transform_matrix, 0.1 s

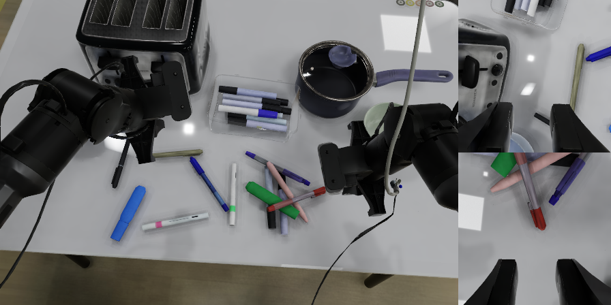R 328 -220 124, 7 9 -99, 99 12 8, 26. L 408 119 206, 50 -13 -86, -86 -17 -48, 25. Camera 111 -14 692, 42 1 -91, 3 -100 0
right matrix: -0.130 0.989 0.066 0.328 0.988 0.124 0.086 -0.220 0.077 0.076 -0.994 0.124; gripper: 0.026
left matrix: 0.080 -0.863 0.498 0.408 -0.977 -0.167 -0.132 0.119 0.198 -0.476 -0.857 0.206; gripper: 0.025

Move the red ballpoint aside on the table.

right matrix: -0.210 0.977 0.026 0.332 0.973 0.207 0.100 -0.216 0.092 0.046 -0.995 0.116; gripper: 0.027
left matrix: 0.175 -0.899 0.402 0.380 -0.968 -0.232 -0.098 0.152 0.181 -0.372 -0.910 0.182; gripper: 0.026
